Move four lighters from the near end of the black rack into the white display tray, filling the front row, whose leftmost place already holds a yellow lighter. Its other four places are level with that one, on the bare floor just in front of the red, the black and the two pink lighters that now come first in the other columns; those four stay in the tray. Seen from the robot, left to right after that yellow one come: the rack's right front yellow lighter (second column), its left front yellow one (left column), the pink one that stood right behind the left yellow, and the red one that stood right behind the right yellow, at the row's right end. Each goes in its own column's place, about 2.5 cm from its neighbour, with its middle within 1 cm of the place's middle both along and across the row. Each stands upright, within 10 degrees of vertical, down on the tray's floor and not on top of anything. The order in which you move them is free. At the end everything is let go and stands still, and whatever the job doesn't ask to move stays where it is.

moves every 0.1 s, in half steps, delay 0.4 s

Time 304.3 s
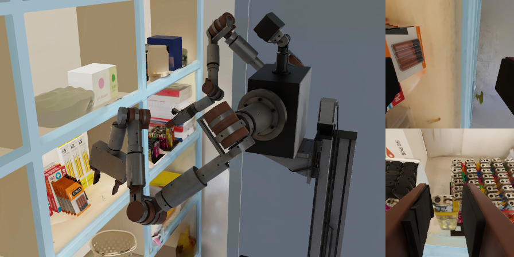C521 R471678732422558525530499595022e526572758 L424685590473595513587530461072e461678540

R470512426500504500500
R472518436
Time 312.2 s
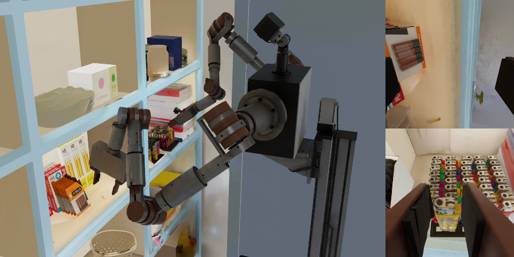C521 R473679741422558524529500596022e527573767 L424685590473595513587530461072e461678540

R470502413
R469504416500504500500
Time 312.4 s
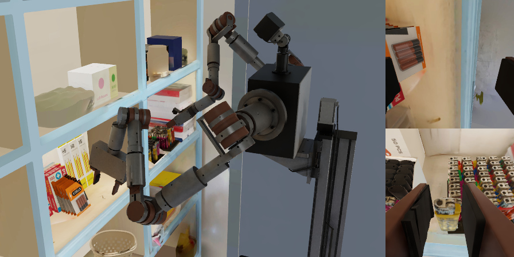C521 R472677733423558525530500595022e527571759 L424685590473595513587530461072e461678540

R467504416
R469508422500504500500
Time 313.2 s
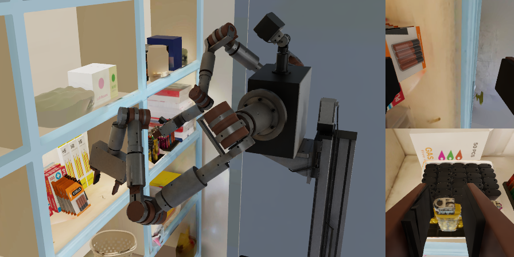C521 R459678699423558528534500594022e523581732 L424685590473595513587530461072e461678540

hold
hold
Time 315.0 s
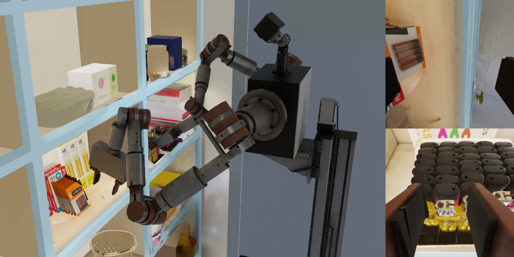C521 R456689699424558530536500593030e518594733 L424685590473595513587530461072e461678540

hold
hold
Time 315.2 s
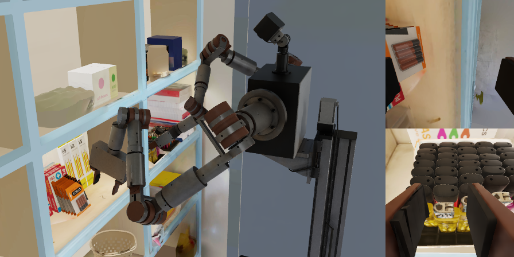C521 R455689699424558530536500593029e518594734 L424685590473595513587530461072e461678540

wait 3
R504498499
R507498495
R511496496
R515492494
R519484493
R521476494
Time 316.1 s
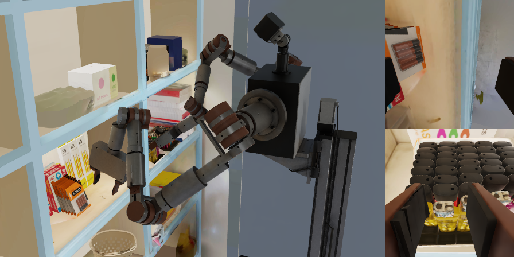C521 R456689699424558530536500593029e518594734 L424685590473595513587530461072e461678540

R523480519501498502500
R526490544
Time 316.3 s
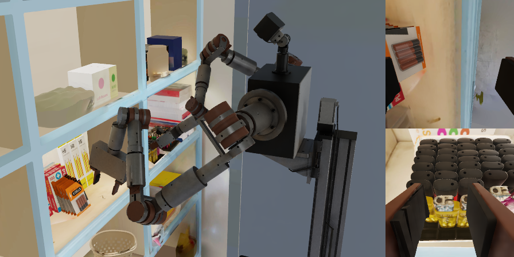C521 R457689699425559529536500593029e519593733 L424685590473595513587530461072e461678540

R527496562500496500500
R527500573
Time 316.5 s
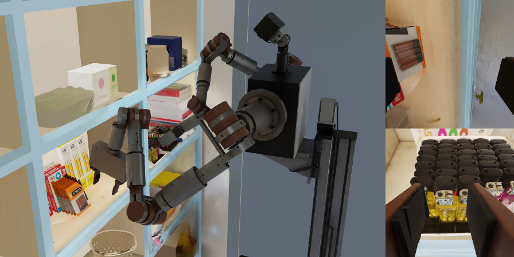C521 R460687698425559529536500593029e519592733 L424685590473595513587530461072e461678540

R527500580500496500500
R527502580
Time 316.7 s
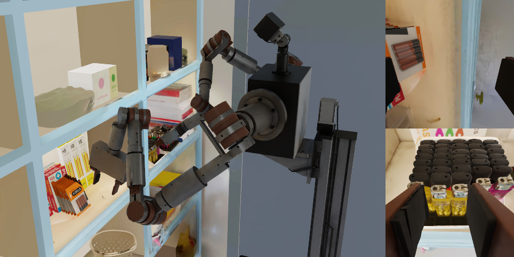C521 R463686700424559529535500594029e519589735 L424685590473595513587530461072e461678540

R527502580501496502500
R529502579
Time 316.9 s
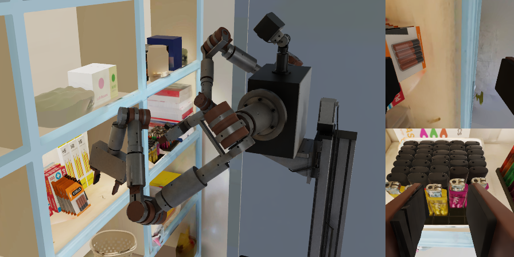C521 R466686708424559528534500594029e520587740 L424685590473595513587530461072e461678540

R527502573500496500500
R522502567e512480541
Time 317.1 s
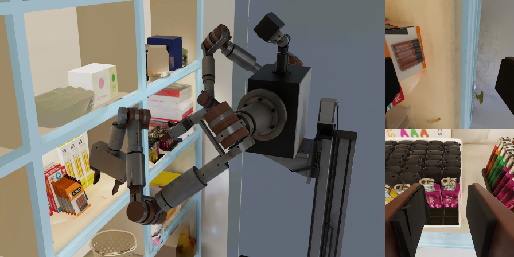C521 R469686716423558527533500594029e520584746 L424685590473595513587530461072e461678540

R507508551500498500500e507490527
R493514537
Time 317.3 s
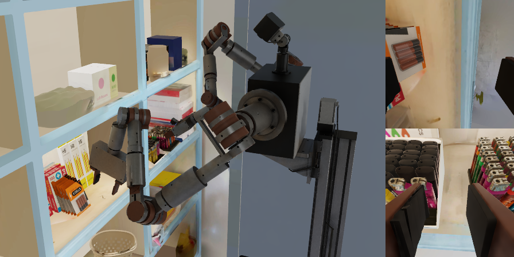C521 R471686722423558526532500595029e520583751 L424685590473595513587530461072e461678540

R489514522502498499500
R490512508
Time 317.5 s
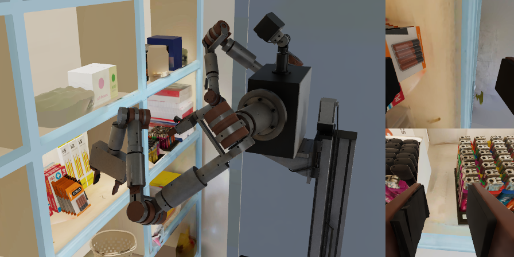C521 R474686732422558525530500595029e521581757 L424685590473595513587530461072e461678540

R494506502
hold
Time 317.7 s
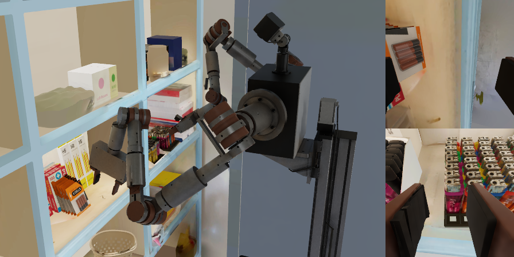C521 R474687737422557524529500596029e522580760 L424685590473595513587530461072e461678540

hold
hold
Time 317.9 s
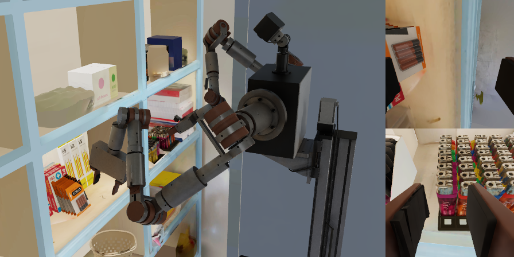C521 R473689739422558524529499596029e522581762 L424685590473595513587530461072e461678540

R490504502
R478510504498498501500
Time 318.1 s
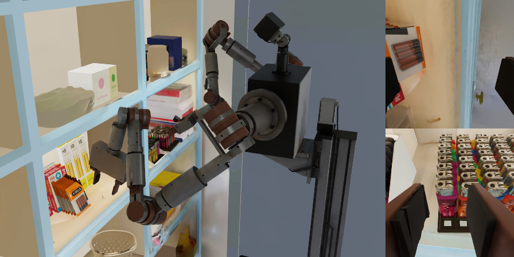C521 R473689739422558524529499596029e522581762 L424685590473595513587530461072e461678540

R479508506
R483502507
R491500504
R496500501
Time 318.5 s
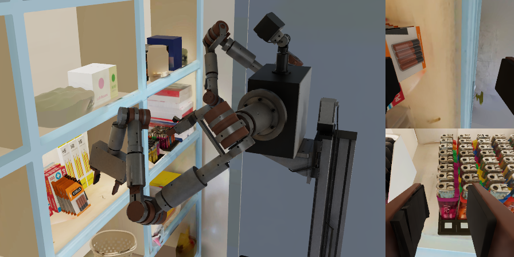C521 R472689739422558524528499596029e522582762 L424685590473595513587530461072e461678540

R498500501500500500486
R500500500500500500486
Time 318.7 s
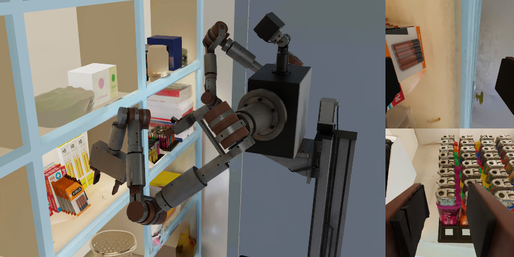C521 R469690739421558523528500596029e522583763 L424685590473595513587530461072e461678540

R500500500500500500493
R500500500500500500494
